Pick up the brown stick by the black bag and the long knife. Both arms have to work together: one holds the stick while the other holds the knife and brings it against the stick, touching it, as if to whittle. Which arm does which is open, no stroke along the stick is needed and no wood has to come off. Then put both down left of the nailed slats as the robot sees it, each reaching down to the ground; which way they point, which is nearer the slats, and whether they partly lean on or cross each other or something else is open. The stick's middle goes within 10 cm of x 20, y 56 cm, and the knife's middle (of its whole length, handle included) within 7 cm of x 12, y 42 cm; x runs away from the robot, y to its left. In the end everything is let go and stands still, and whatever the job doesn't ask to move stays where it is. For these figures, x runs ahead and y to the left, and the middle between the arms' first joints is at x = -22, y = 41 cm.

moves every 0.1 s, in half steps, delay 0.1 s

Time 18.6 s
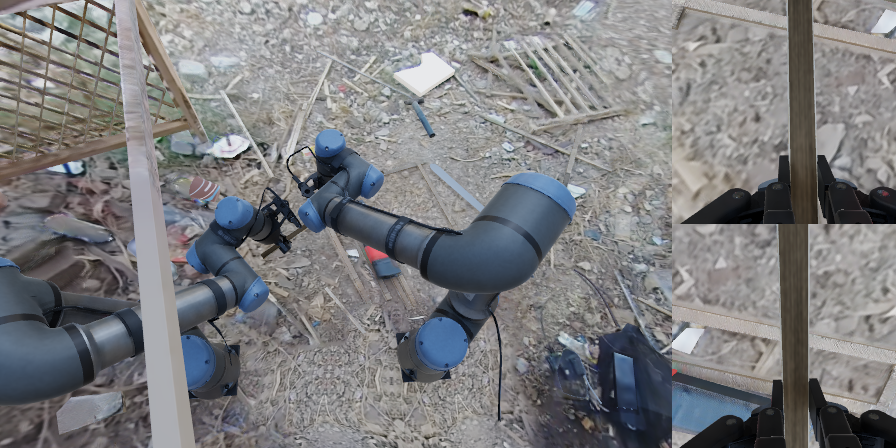C561 R495740399500600500437500578023 L459742370526594521563500422019

R500498500500500500534
R500492500500500500521
R500486500500500500508
R498476501
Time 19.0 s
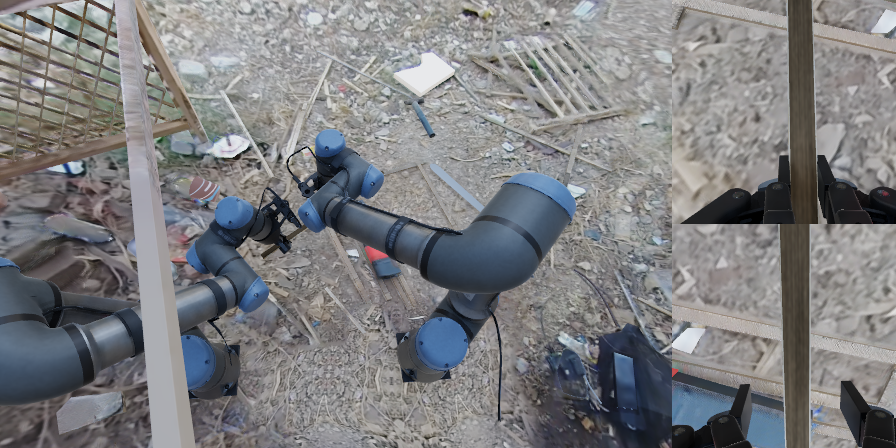C561 R495740398500600500437500578062 L459742370526594521563500422019

R498470501
R498466501
R500466500
R500470500
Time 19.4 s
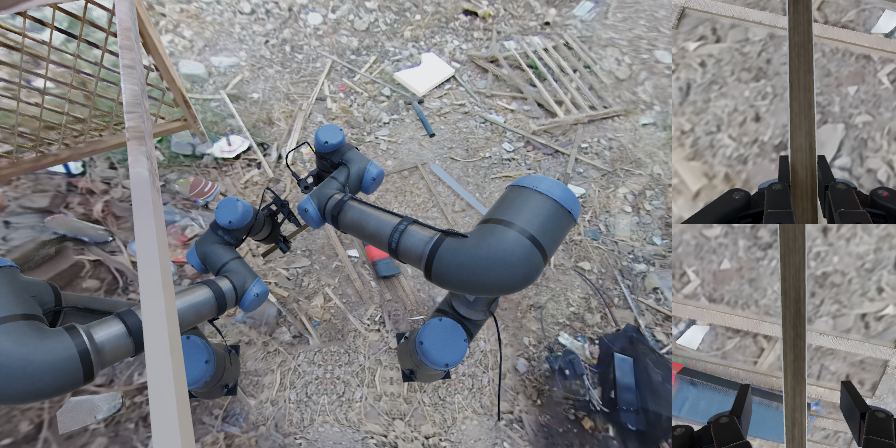C561 R495735398500600500437500578061 L459742370526594521563500422019

R500474500
R498484501
R498490501
R498496501
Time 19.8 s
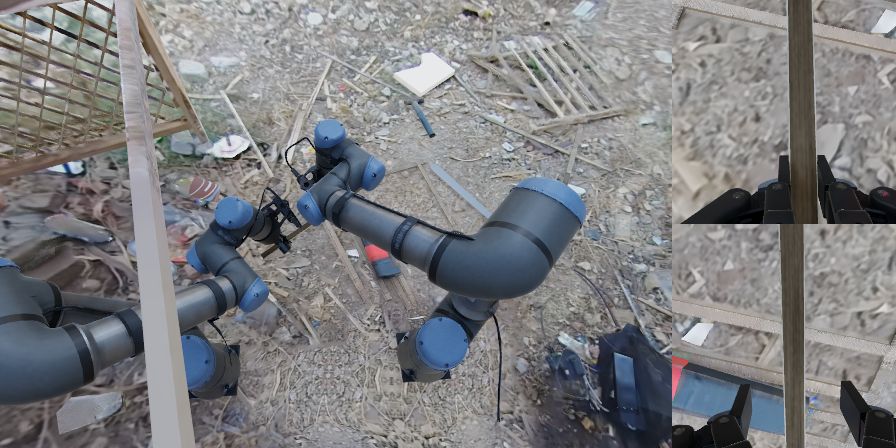C561 R495732398500600500437500578061 L459742370526594521563500422019

R500496500
hold
hold
hold
hold
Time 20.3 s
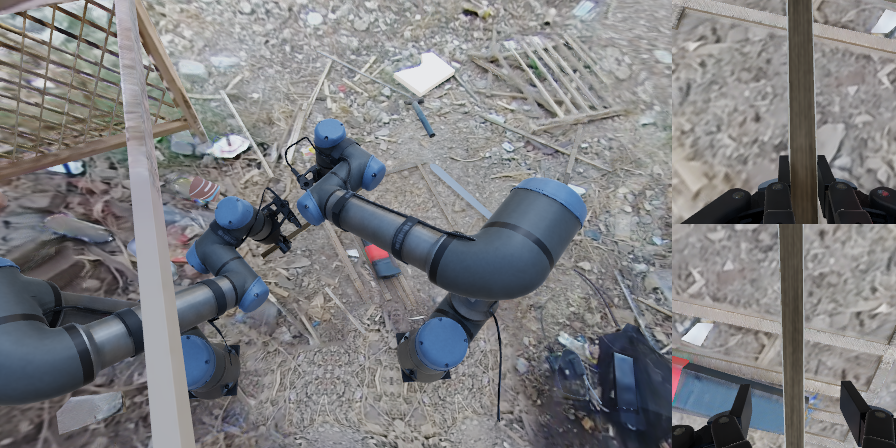C561 R495731398500600500437500578061 L459742370526594521563500422019

R507500506500504500500
R530506521500512500500
R567516545500524500500
R612526566500538500500
R650536577498550500500
R683540578498560500500
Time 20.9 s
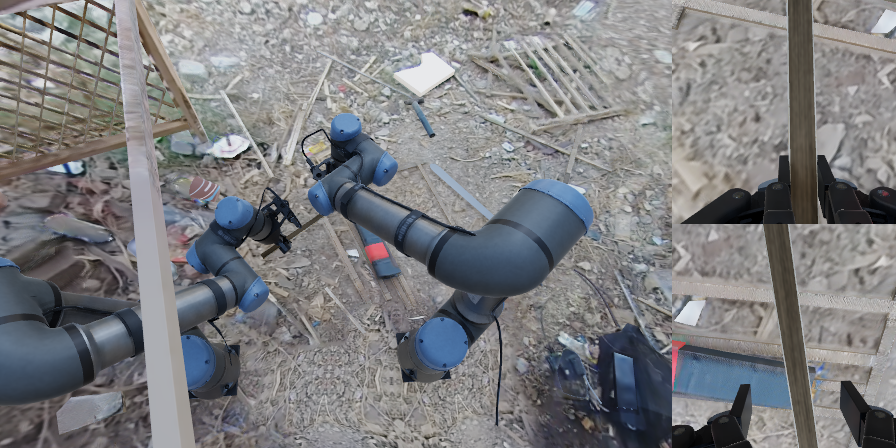C561 R508734407499600500451499587061 L459742370526594521563500422019

R712546575498566500500
R740550561500572498500
R761552542500576498500
R774554516500580500500
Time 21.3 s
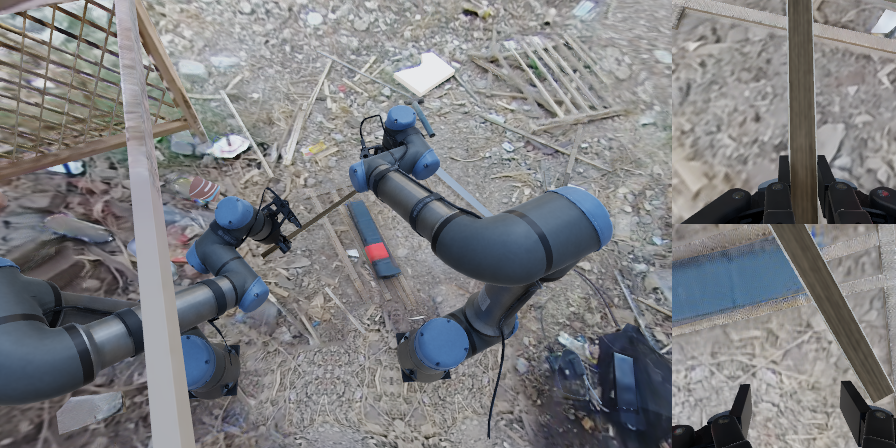C561 R547741420500600500491500600061 L459742370526594521563500422019

R775554491498580500500
R771554466498580500500
R756552442498576500500
R739548421500572500500
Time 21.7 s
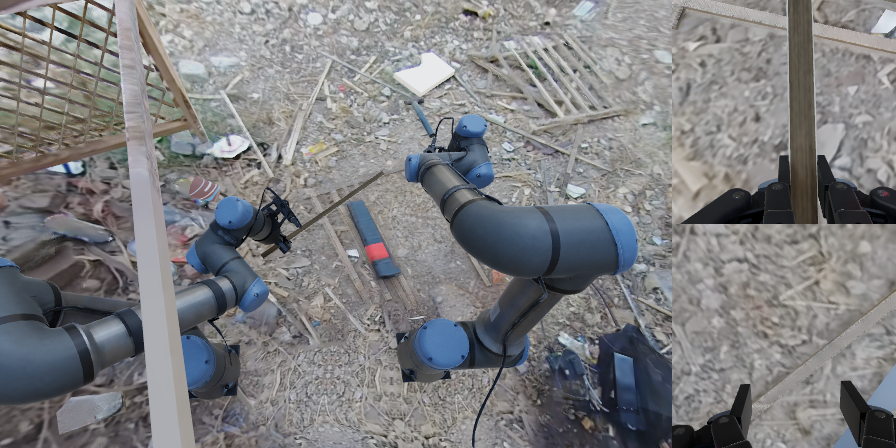C561 R596750418500600500540500592061 L459742370526594521563500422019

R710544410500564500500
R678538409500556500500
R644534415500546500500
R603526430500536500500
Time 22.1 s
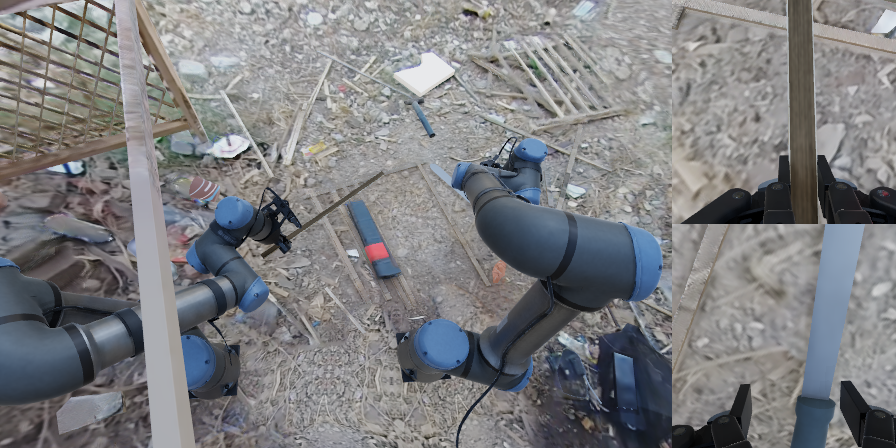C561 R632757403500600501572500569061 L459742370526594521563500422019

R563518453498522500500
R528510476498510501500
R511506490
R505504497
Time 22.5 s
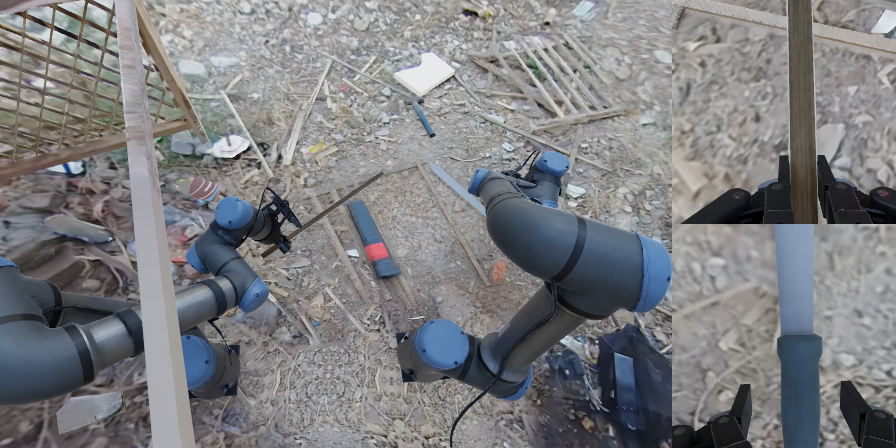C561 R643760396500600500581500559061 L459742370526594521563500422019

R503504497
R503502497
R503502497
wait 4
R501508504500500500492
R502516509500500500492
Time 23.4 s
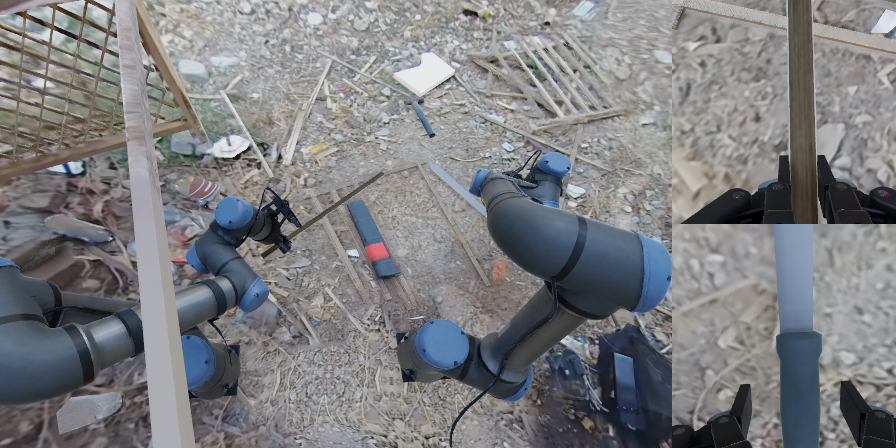C561 R643760395500600500581500559061 L459742370526594521563500422019

R502522509500500500493
R502522509
R501524506
R499526504
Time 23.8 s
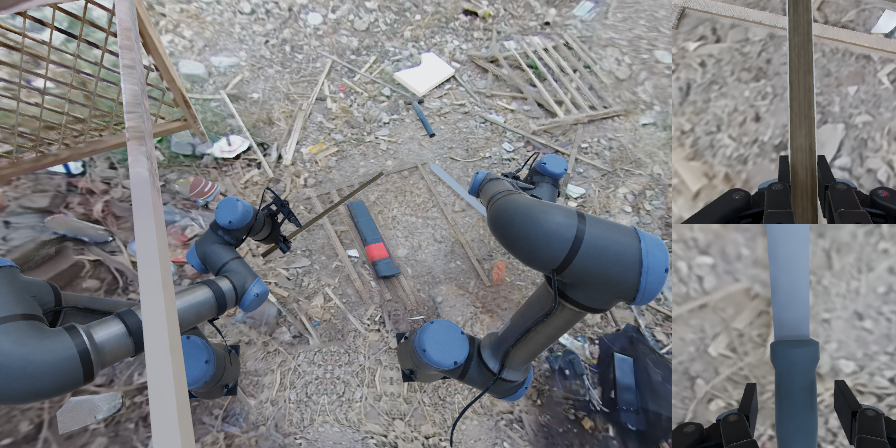C561 R644764397500600500581500559054 L459742370526594521563500422019

R500522502
R500518502
R498514501
R498512501
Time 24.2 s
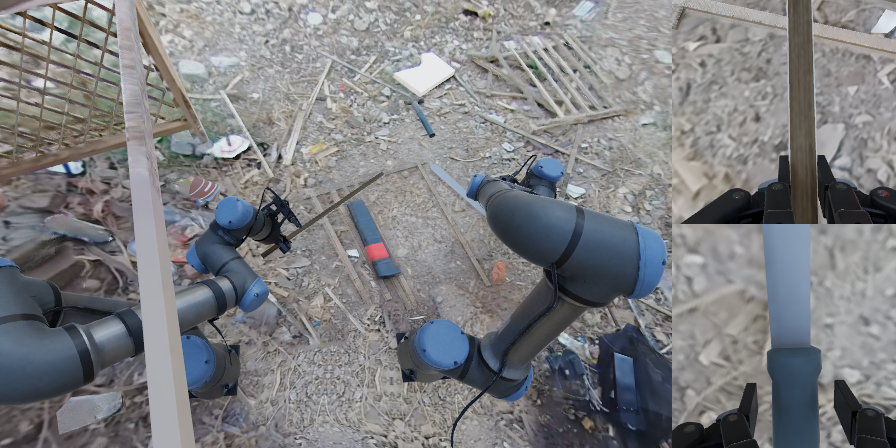C561 R644768397500600500581500559054 L459742370526594521563500422019

R498508500
R498506501
hold
hold
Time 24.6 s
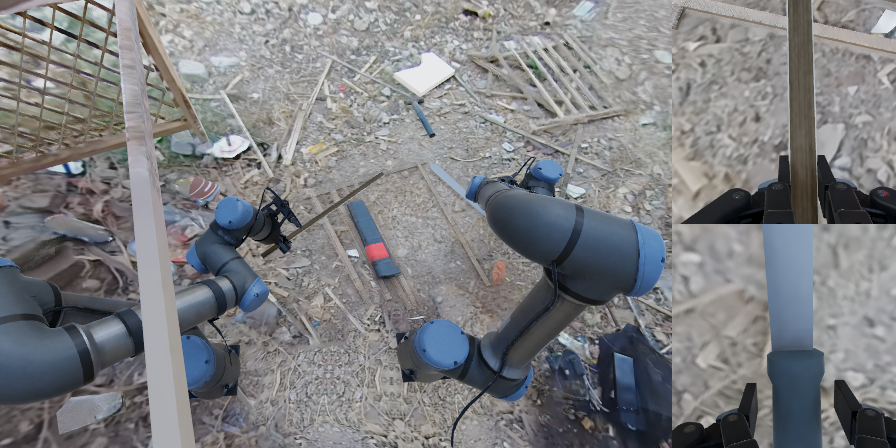C561 R644770397500600500581500559054 L459742370526594521563500422019

R500500502500498500460
R500500502500498500460
R500500502500498500460
R500500502500500500464
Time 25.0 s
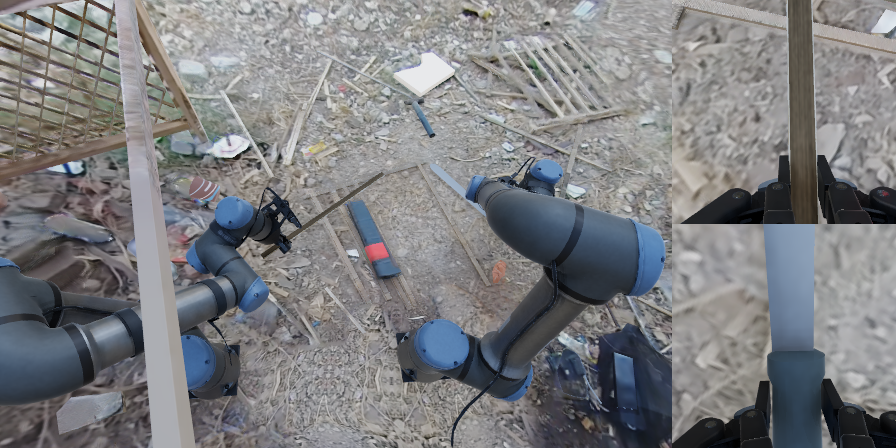C561 R644770397500600500580501559036 L459742370526594521563500422019

R500500502500500500464
R500500502500500500464
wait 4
R498494500504500501490
R498488500505500503490
R498478500509500506490
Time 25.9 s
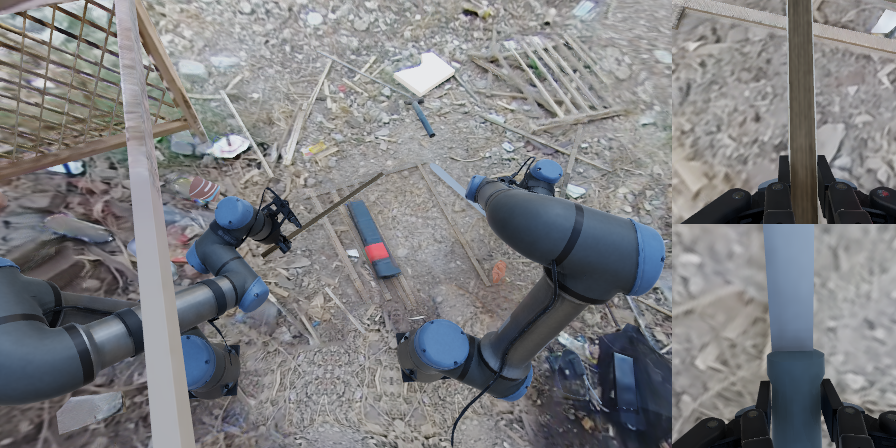C561 R643770397499600501580500560035 L459742370526594521563500422019

R504472499509500506490
R504466499513500507490
R504466499513500507490
R502466499512502509490
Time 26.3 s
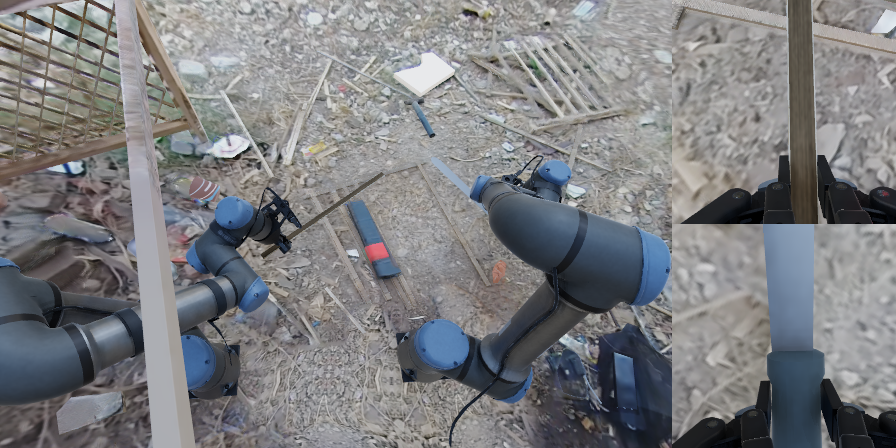C561 R643765397495600506580500560035 L459742370526594521563500422019

R502468499512502509490
R504466499512502509490
R504466499513500507490
R505468497511500507490
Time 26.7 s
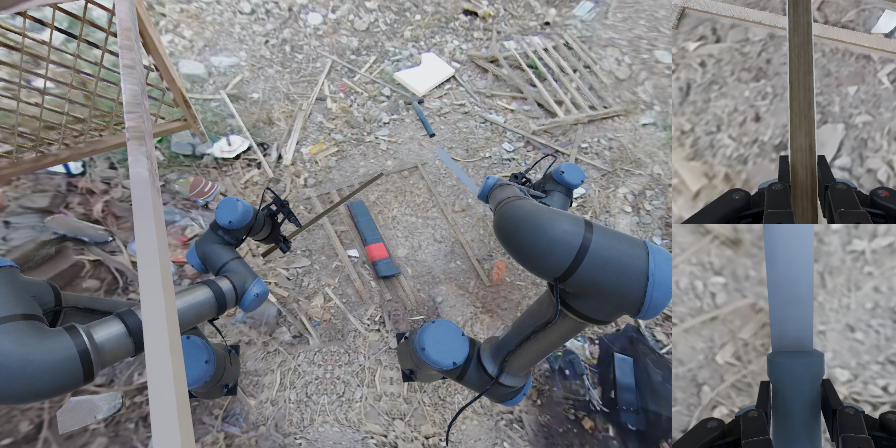C561 R643760398489598514580500560035 L459742370526594521563500422019

R502470499511500507490
R503480497507502506490
R502490499
R505496497
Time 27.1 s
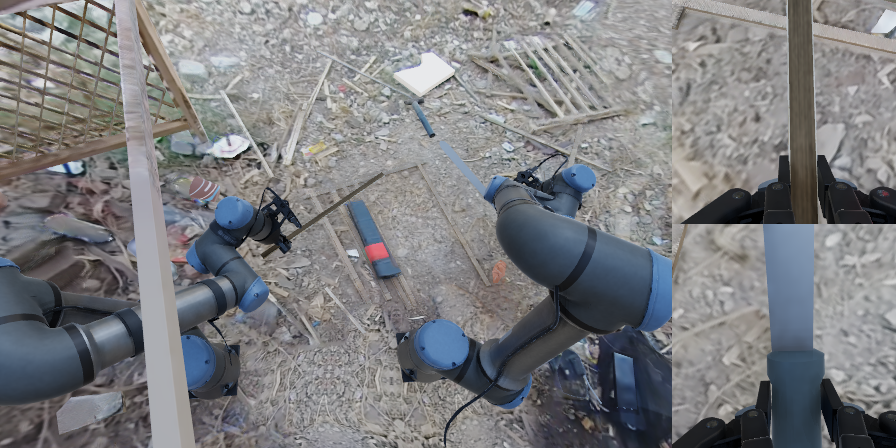C561 R643756398485597519580501560035 L459742370526594521563500422019

R504496499
R504496499
R504498499
R504498499
hold
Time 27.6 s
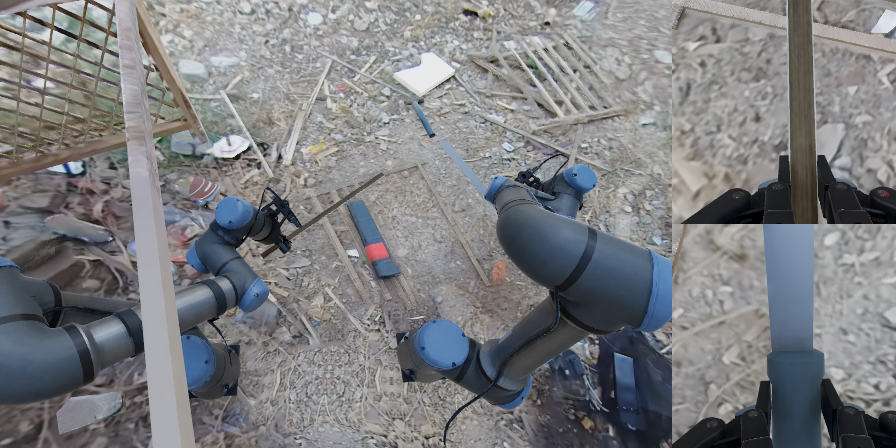C561 R643755397485597519580501560035 L459742370526594521563500422019

R493496503
R464490512
R425482523500498502490
R379474533
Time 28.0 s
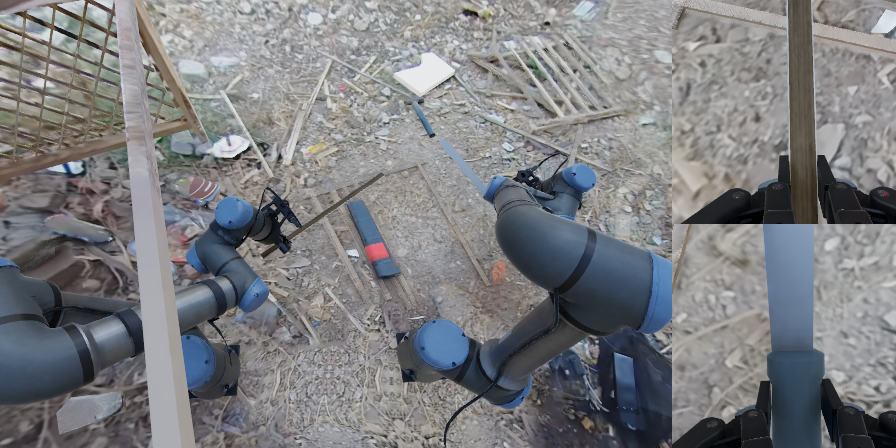C561 R640754399485597520581500559035 L459742370526594521563500422019

R344468533497496505490
R313462527497496505490
R291460514494496507490
R273460495494496507490
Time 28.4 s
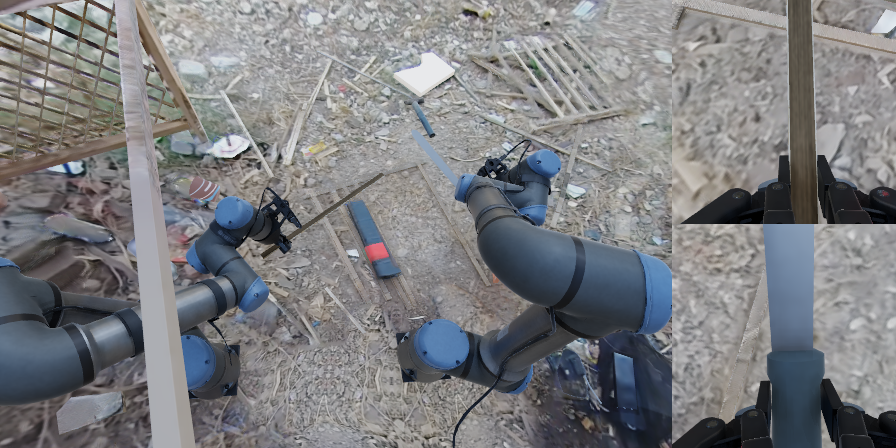C561 R612748404482597518580504561035 L459742370526594521563500422019

R266464473492496506490
R266468448492494506490
R272474423492494506490
R287478402492494508490
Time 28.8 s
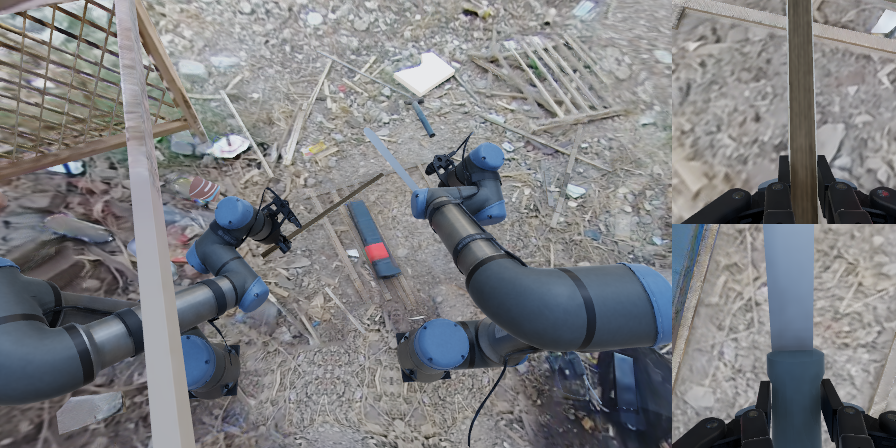C561 R570741399477597513578510562035 L459742370526594521563500422019

R307486386490496508490
R330492375490496508490
R354500369488496505490
R379504368489494504490
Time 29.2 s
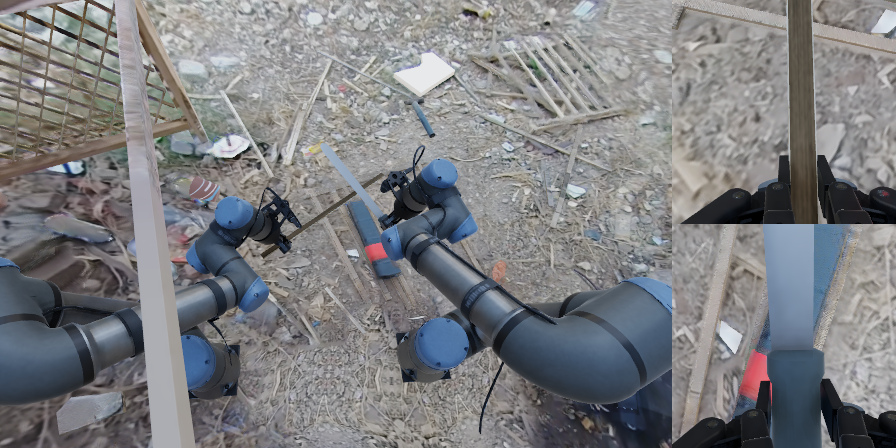C561 R535738378472596507576517563035 L459742370526594521563500422019

R404508375489494504490
R426512386491496502490
R445514401491496502490
R460512418494496501490
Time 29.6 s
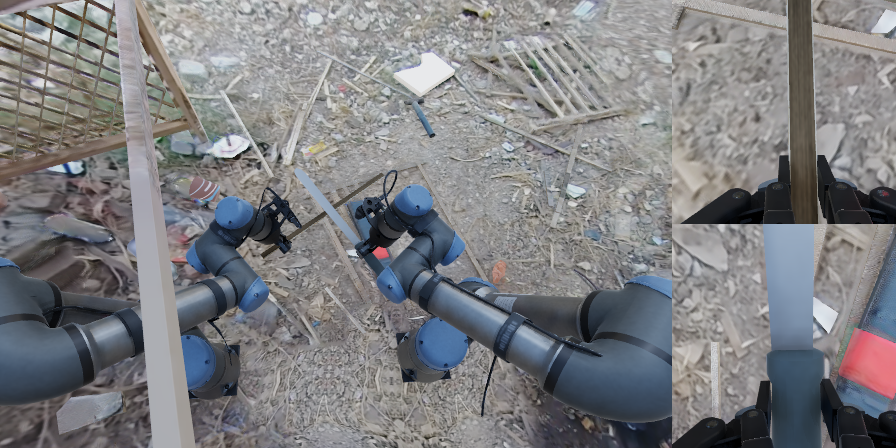C561 R518739356470595500573523564035 L459742370526594521563500422019

R475512441494498501490
R485508461
R495506485
R497502493
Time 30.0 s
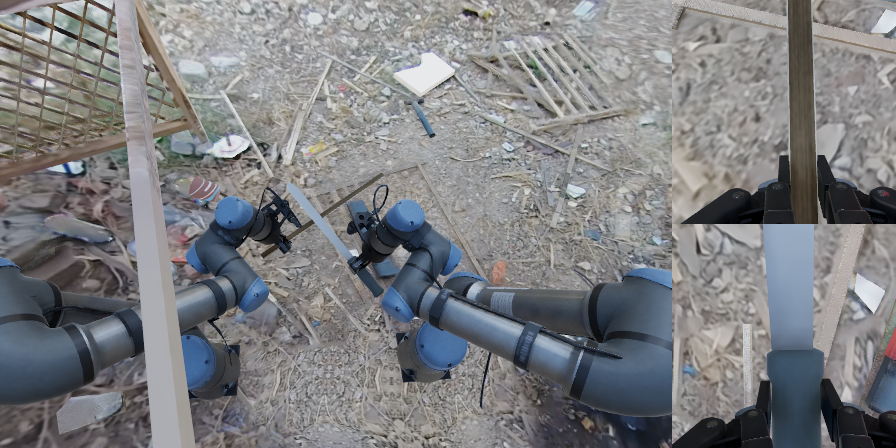C561 R514740346469595497573526564035 L459742370526594521563500422019

hold
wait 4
R500502498497498497490
R502502499493498494490
R500500500490500491490
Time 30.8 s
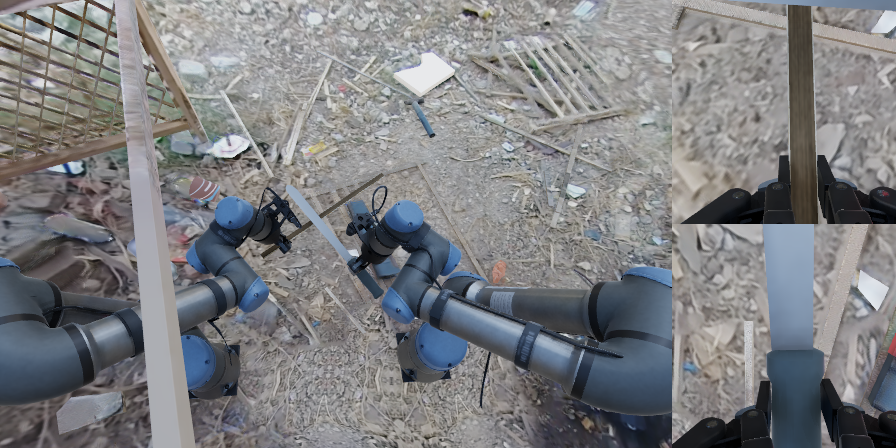C561 R514741346470595496572525564035 L459742370526594521563500422019

R501500502488502491490
R500498502488502491490
R502498500490500491490
R502498500493500494490
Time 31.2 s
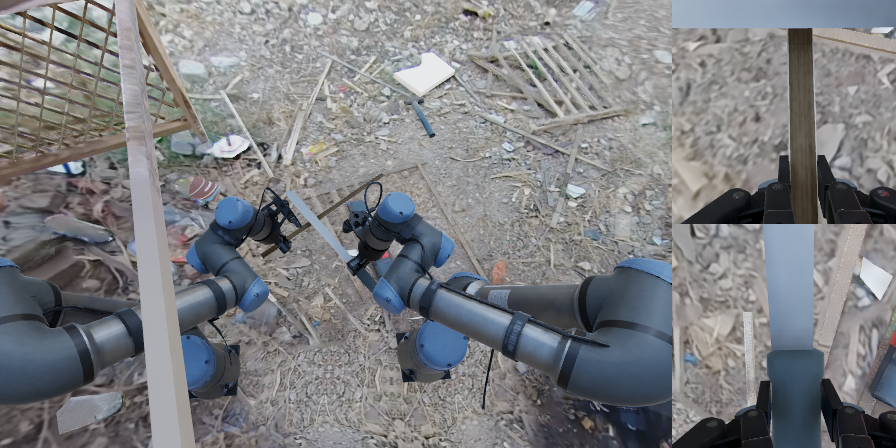C561 R514741345476596489574526562035 L459742370526594521563500422019

R502500500493500494490
R501498502495502497490
R500498502495500497490
hold
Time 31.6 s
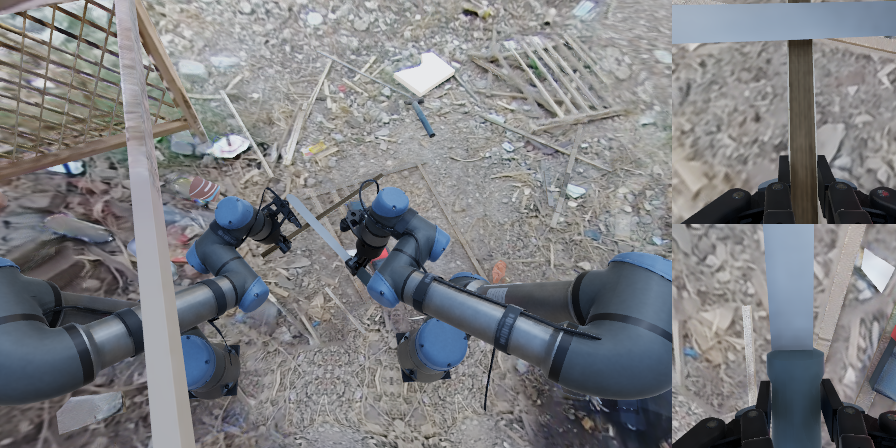C561 R514741345479597485575526561035 L459742370526594521563500422019

R500500502497500497490
hold
R502500500497502497490
hold
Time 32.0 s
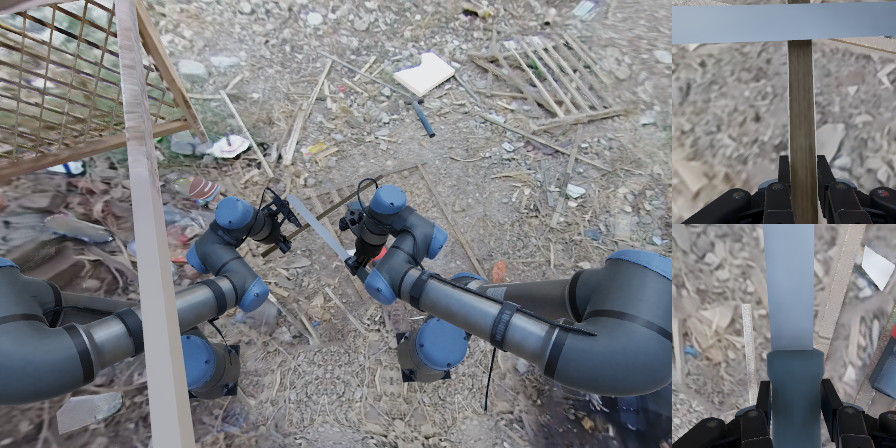C561 R514741345481597483575526561035 L459742370526594521563500422019

R500498500497500497490
hold
hold
hold
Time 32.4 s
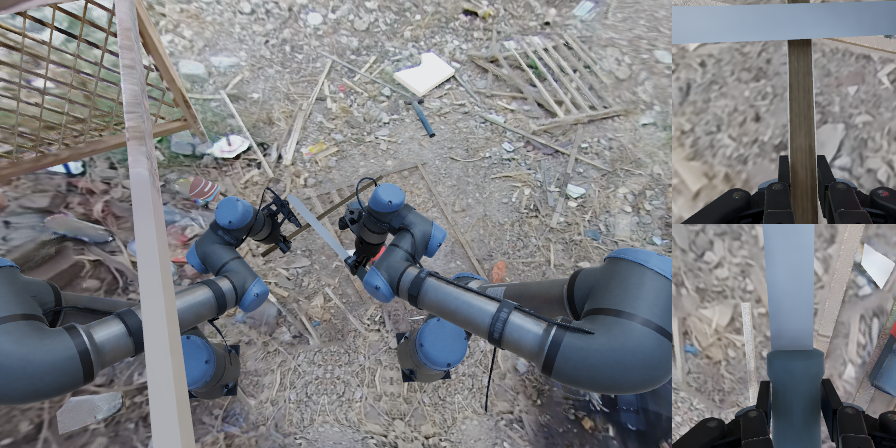C561 R514741346482597482575526560035 L459742370526594521563500422019

hold
R500500500502500500490
R500500500505500503490
R498502501514502510490 L498500500500498498490
R494500501520502513490 L498500500500496498490
R487500501523504514490 L493500496503488497490
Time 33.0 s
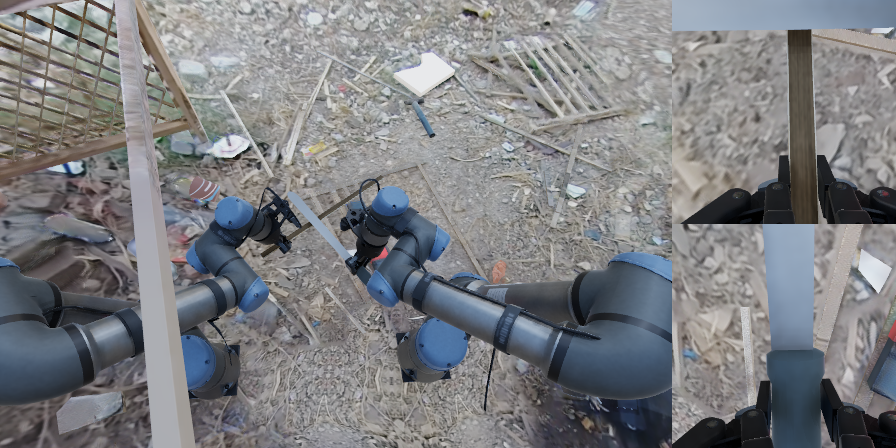C561 R514741346478597487575525561035 L459742370526594522563500423019

R481498502523504514490 L489498493503484497490
R473500500522508511490 L484500490505476495490
R469500501520510509490 L482498490508474494490
R465500500514512503490 L480500487510470492490
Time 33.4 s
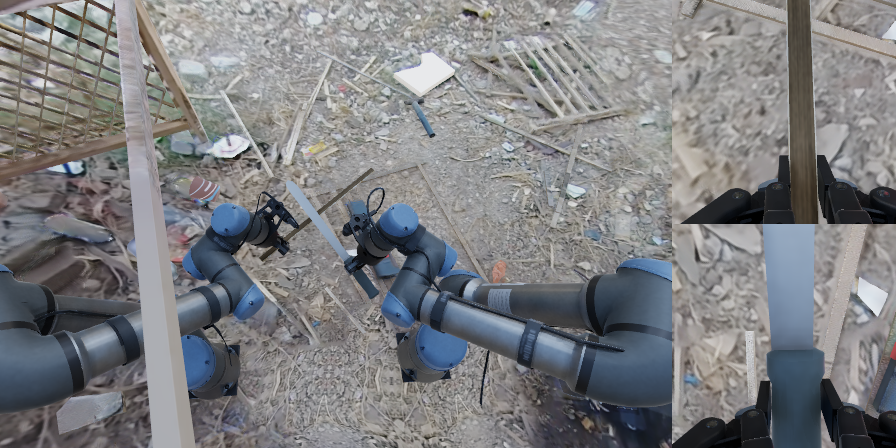C561 R510741346470595502576522561035 L457742369526593527572500430019

R465500500508510500490 L480500487510470492490
R471500499505508497490 L484502490508476494490
R471500501503508497490 L483504492508476494490
R469500501503510497490 L484506490508474494490
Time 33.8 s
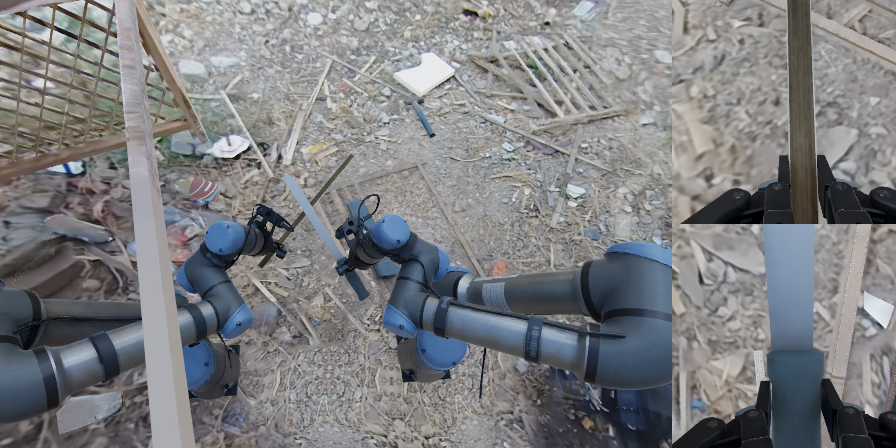C561 R505741346471595509580519557035 L454742366524590536583500444019

R469500499503510497490 L484506490507474496490
R471502499503510497490 L484508490507476496490
R469506501503510497490 L482512490507476496490
R471508501501510496490 L484512490507476496490
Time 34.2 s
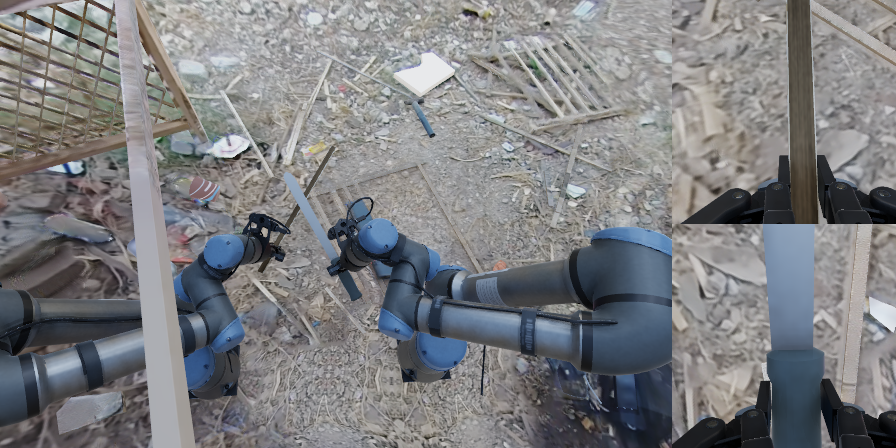C561 R500742347474596513584516552035 L451743365521587544591500458019

R469508499503508497490 L484512490507476497490
R471510499503510497490 L482514490506474499490
R469512499503510497490 L482518490506474499490
R471514501501510496490 L483516492504476499490
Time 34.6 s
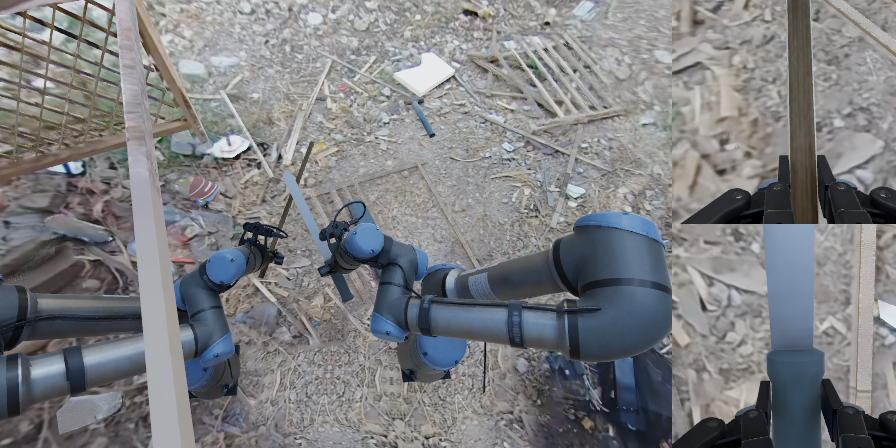C561 R496744347477596516588513546035 L448745363514585551596500473019

R469516499501508496490 L484518490502478499490
R469518499501508496490 L482516490502476499490
R478510499 L487512493502484499490
R479510501502506499490 L489512493502484500490
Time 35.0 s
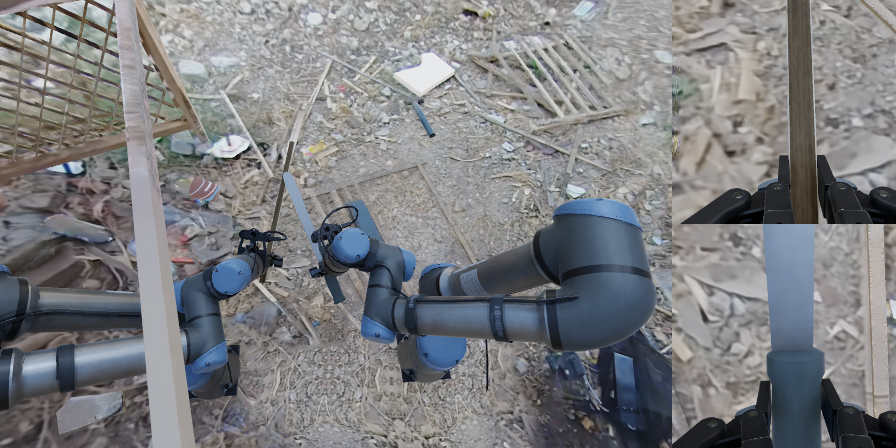C561 R491747347481597517591511541035 L445748361507584554599500487019

R478512499502508499490 L487514493500482500490
R471518499502510499490 L484518490500474500490
R478510499 L487510493500482498490
R478512499500504500490 L489512493500484500490
